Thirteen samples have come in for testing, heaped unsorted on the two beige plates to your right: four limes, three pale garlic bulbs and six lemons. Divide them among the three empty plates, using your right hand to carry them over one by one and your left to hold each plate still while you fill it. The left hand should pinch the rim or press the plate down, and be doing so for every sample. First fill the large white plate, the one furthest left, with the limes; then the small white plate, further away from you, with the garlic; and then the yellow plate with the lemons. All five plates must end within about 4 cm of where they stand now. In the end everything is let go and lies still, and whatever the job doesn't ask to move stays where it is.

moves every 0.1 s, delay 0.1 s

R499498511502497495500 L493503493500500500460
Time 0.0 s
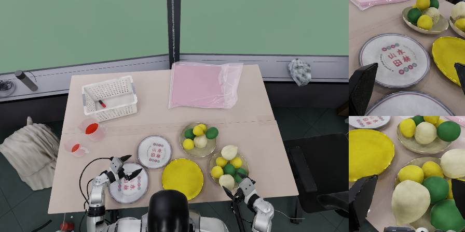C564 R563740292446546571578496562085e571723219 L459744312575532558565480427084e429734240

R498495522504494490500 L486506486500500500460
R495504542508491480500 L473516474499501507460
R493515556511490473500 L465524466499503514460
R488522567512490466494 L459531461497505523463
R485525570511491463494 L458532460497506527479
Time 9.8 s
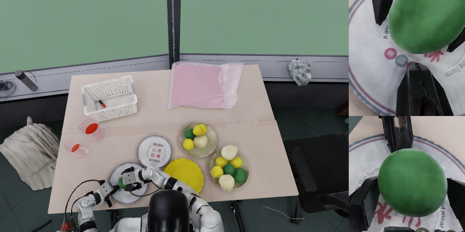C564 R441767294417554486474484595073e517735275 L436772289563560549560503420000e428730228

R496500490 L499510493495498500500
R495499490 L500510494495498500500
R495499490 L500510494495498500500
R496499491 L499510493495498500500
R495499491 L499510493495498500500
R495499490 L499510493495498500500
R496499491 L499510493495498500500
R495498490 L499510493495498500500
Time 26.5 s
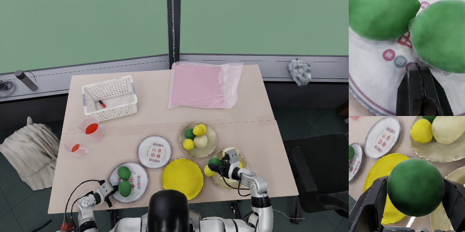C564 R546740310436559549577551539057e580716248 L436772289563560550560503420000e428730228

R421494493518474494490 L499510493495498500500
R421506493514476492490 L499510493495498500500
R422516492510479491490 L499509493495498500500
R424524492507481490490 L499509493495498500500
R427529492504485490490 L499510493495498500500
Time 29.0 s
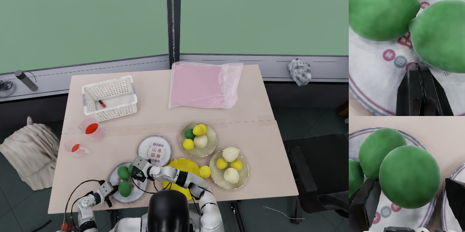C564 R455764310427562528544512589071e529731283 L436772289563560550560503420000e428730228

R497501494 L498510493494498500500
R497501494 L498510493494498500500
R497501495 L499510493495499500500
R497501495 L499509493495499500500
R497501495 L499509493495499500500
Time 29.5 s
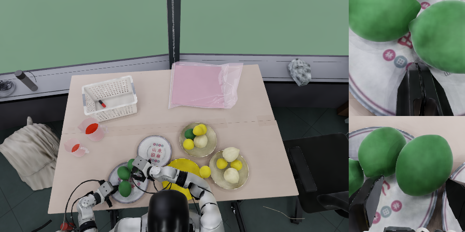C564 R455764310427563528544512589071e529731283 L436772289563560550561503420000e428730228

R498501495 L499509493495499500500
R504494497 L499509493495499500500
R511488498 L499509493495499500500
R531486501501493501500 L499509493495499500500
R545486504504486502500 L499509493495498500500
R557487506508477500500 L499509493495498500500
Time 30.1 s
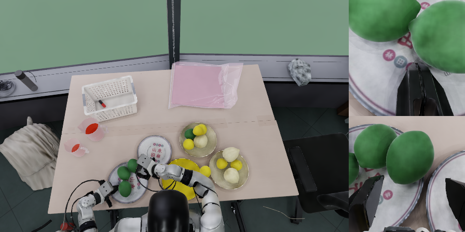C564 R463761312427562527542509590071e536729284 L436772289563560550560503420000e428730228

R558487506511470498500 L500509493495499500500
R559487510515467493500 L499510493495498500500
R558489511518466489500 L499510493495498500500
R556492514519469484500 L499510493495498500500
R555494518520471480500 L499510493495498500500
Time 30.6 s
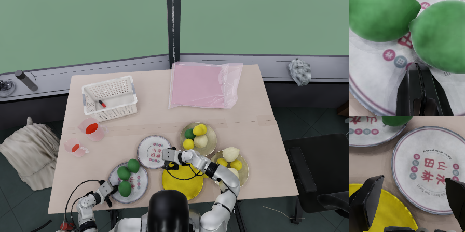C564 R491756319426567509501488599071e557717285 L436772289563560550560503420000e428730228

R550495521520474477500 L499510493495498500500
R549496523520477475500 L499510493495498500500
R545497526519479473500 L499510493495499500500
R543497528519481472500 L499510493495499500500
R539499529518484471500 L499509493495499500500
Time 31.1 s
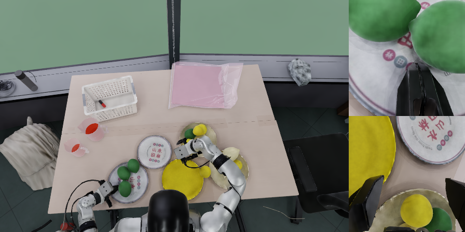C564 R510753327448585507460468586071e560708286 L436772289563560550560503420000e428730228

R535500527517485471500 L499509493495498500500
R525505521512491478500 L500509493495498500500
R516509515507495486500 L499509493495498500500
R508508508503499494500 L499510493494498500500
R504502506 L498510493494498500500
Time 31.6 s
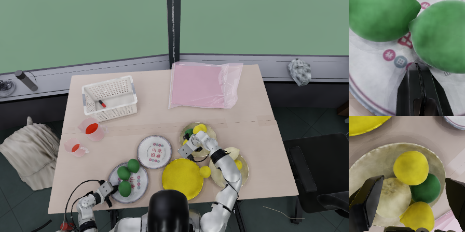C564 R522754337479596519432471567071e555704289 L436772289563560550560503420000e428730228

R502499503 L499510493494498500500
R502499503 L499510493495498500500
R501499502 L499510493495498500500
R501499502 L499510493495498500500
R500499502 L499510493495498500500
R501499502 L499510493495498500500
R501499502 L499510493495498500500
R501499502 L499510493495498500500
R501499502 L499510493495498500500
R501499502 L499510493495498500500
R501499502 L499510493495499500500
R501499502 L499510493495499500500
R499507505500502497500 L500509493495499500500
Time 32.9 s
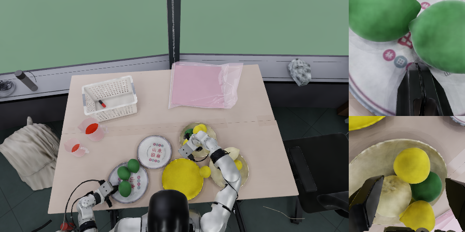C564 R522754338480596520431471567071e554705289 L436772289563560550560503420000e428730228

R498516509500503494500 L500509493495498500500
R498524510500503492500 L499509493495498500500
R502526511501503492500 L498510493494498500500
R504523508501503495500 L499510493494498500500
R505519506500502497500 L499510493495498500500
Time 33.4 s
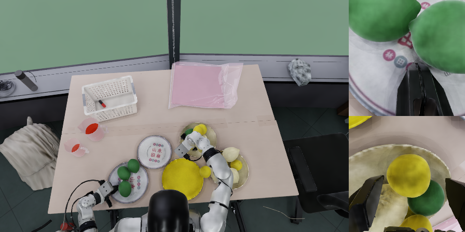C564 R520761340486597520430476567071e548707291 L436772289563560550560503420000e428730228

R505513504 L499510493495498500500
R503511503 L498510493495498500500
R504507502500501499460 L499510493495498500500
R503504501500501499460 L500509493495499500500
R503502501500501500473 L500509493495499500500
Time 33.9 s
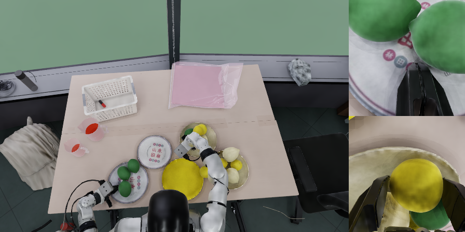C564 R520767342489597520430478568058e544710292 L436772289563560550560503420000e428730228

R502502500500501500476 L499510493495498500500
R502492500500501500477 L499510493495498500500
R502481499500501499477 L499510493495498500500
R507464499503506506490 L499510493495499500500
R509452501506512513490 L499510493495499500500
